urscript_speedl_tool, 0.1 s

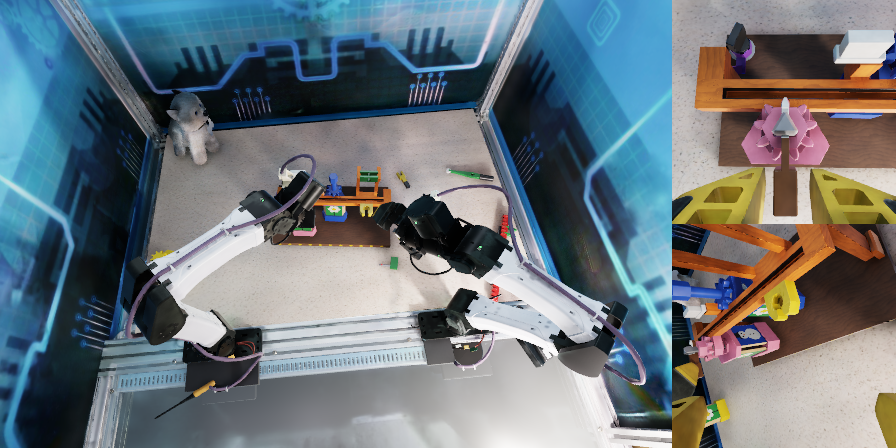R 113 760 391, -48 67 57, 66 70 -27, 84. L -113 787 454, 2 81 58, 100 0 -3, 20. Camera 982, -2 89 47, 100 2 0

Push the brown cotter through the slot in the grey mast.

speedl(in_tool([0.000, 0.000, 0.000, 0.00, 0.00, 0.00]), a=5) # right
rq_move(25) # right
speedl(in_tool([0.000, 0.000, 0.000, 0.04, 0.03, 0.02]), a=5) # left
rq_move(167) # left
